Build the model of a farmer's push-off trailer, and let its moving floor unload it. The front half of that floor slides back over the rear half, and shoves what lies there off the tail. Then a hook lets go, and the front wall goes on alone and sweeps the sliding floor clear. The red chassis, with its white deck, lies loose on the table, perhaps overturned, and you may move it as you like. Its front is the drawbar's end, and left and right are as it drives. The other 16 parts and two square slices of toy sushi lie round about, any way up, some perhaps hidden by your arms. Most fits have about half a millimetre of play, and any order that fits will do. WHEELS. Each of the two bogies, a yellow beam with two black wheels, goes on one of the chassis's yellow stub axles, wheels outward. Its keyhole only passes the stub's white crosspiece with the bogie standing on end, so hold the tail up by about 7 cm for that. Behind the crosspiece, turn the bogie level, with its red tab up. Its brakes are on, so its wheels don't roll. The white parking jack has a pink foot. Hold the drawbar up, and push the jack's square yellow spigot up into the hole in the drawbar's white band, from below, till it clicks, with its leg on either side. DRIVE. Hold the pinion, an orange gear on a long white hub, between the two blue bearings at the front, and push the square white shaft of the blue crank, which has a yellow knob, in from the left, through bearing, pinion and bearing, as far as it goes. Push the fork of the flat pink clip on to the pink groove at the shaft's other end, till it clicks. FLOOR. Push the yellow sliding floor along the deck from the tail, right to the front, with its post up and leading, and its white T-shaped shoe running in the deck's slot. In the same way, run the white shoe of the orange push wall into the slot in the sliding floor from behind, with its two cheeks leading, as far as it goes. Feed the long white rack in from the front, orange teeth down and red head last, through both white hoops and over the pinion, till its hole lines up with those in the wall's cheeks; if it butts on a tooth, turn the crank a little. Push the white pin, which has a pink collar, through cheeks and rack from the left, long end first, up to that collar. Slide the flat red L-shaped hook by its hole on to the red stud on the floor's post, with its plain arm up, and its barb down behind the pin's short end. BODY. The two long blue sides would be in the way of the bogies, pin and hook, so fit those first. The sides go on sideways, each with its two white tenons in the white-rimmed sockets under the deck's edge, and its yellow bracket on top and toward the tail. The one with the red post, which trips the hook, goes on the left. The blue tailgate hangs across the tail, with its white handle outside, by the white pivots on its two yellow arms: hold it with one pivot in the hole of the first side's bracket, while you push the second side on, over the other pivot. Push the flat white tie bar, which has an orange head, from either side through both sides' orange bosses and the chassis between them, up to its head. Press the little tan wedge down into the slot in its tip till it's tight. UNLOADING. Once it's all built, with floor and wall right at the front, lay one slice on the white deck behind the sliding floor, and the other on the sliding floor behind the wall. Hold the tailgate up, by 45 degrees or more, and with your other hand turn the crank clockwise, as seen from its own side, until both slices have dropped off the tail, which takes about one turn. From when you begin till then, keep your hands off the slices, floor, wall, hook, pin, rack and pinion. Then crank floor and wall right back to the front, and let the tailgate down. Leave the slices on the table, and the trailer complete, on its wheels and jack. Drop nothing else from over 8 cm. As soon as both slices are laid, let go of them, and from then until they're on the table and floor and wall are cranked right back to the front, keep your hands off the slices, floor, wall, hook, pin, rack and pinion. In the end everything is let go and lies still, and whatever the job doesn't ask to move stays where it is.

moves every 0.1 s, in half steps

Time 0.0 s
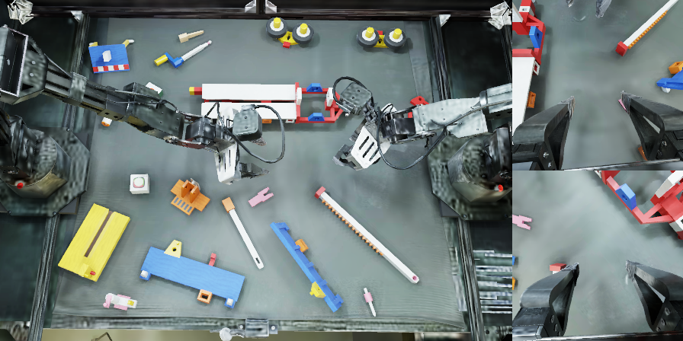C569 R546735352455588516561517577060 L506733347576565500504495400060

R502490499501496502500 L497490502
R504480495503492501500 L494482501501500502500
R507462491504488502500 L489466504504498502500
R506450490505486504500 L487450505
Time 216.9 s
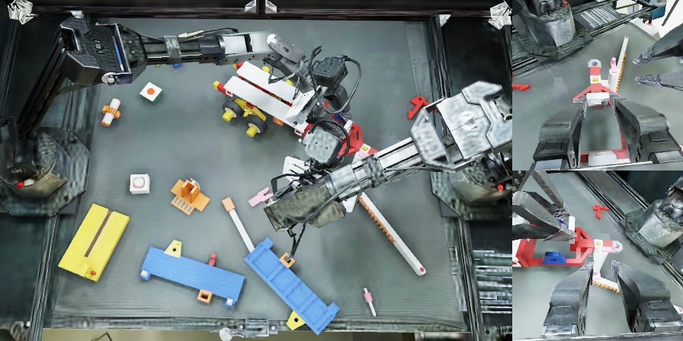C569 R546717338564547560576473441022 L546718356571548448443494418028

L504514484509508499490
L505514481509508499490
L503514482508508498490
L504512484508506498490
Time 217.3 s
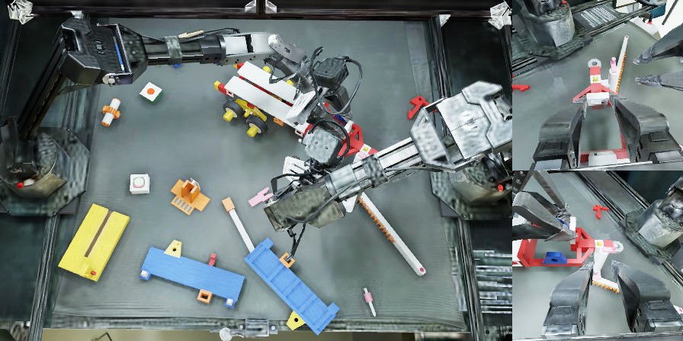C569 R546717338564547560576473441022 L546718356571548448443495418028

L502512485506506499490
L502512485506506499490
L501518486506506499490
L501522486506506499490
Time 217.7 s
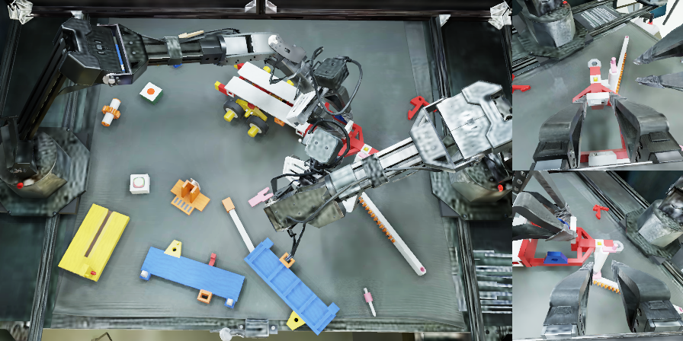C569 R546717338564547560576473441022 L547718356571548448443495418028

L501526486506506499490
L499530487505506501490
L498526489504506500490
L498530489504506500490
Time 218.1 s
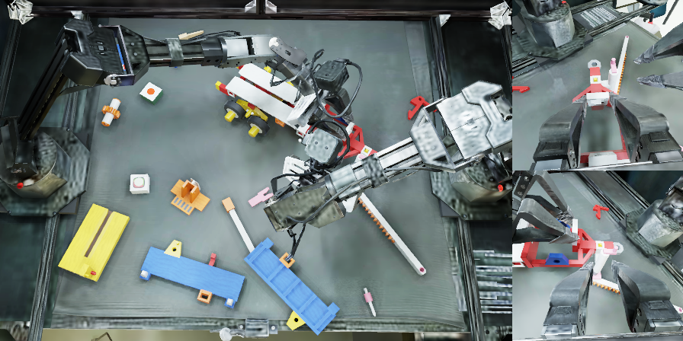C569 R546717338564547560576473441022 L547719355571548448443496418028

L500500500500500500490
L500500500
L499500498
L499498498
L499498498
L500496500
L502492499
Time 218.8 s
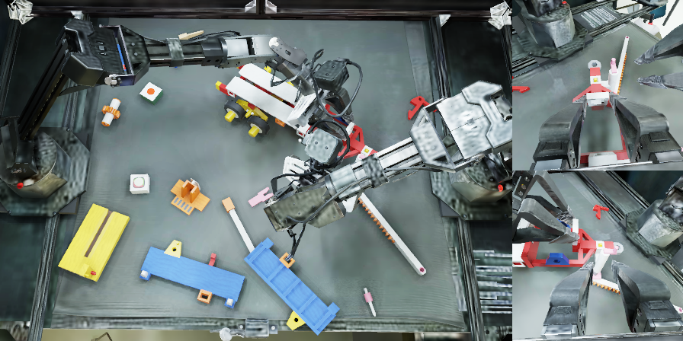C569 R546717338564547560576473441022 L547719355571547448443496418028

L502490499
L503492501
L503494501
L503492501501502497514
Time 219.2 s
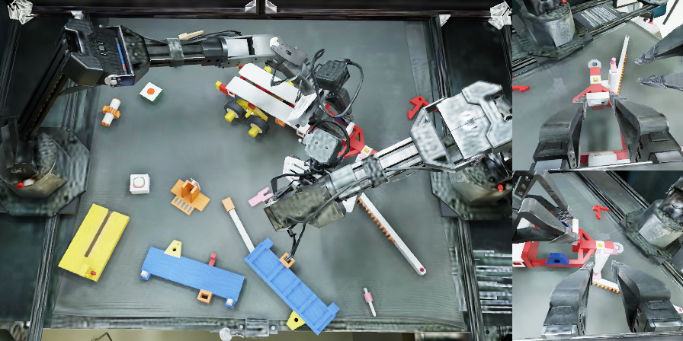C569 R546717338564547560576473441022 L547719355571548448443495418028

L503492501501502497510
L503492501501502497508
L505490501
L503494501
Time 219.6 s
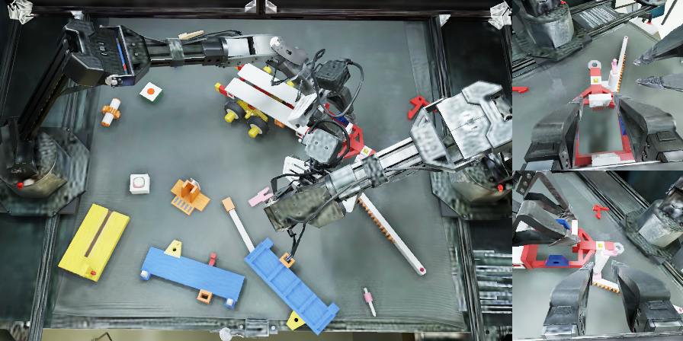C569 R546717338564547560576473441022 L547719355570548447442495418037

hold
L501496502
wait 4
L500500500500500500462
L500498500500500500462
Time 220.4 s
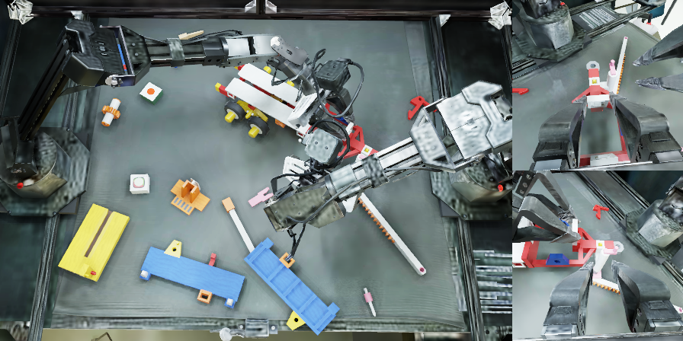C569 R546717338564547560576473441022 L547718355570547447442496419028

L499500503500498500472
L501500502500498500472
L500502500500500500472
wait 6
L497492502498500497490
L495486508496498493490
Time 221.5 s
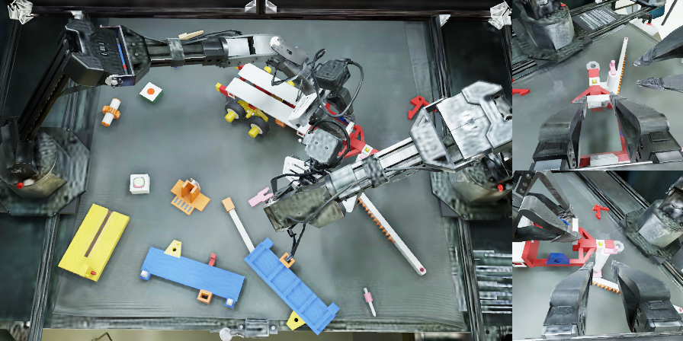C569 R546717338564547560576473441022 L547718355571546447442496419028

L498484513494494494490
L503484521495488496490
L506484526497486499490
L509484530500484500490
